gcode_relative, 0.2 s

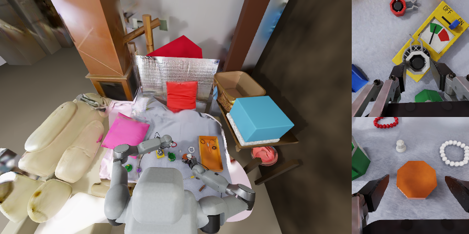R 506 -151 45, 67 23 -71, 33 -94 0, 87. L 536 117 85, 12 24 -96, 90 -44 0, 36. Camera -60 -49 1330, 65 2 -76, 5 -100 2

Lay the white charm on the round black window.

T1 G91 G1 X0.0 Y0.0 Z0.0 A0.0 B0.0 C0.0 S87.5
T2 G91 G1 X0.6 Y-1.4 Z-14.3 A-0.8 B0.5 C-0.5 S0.0
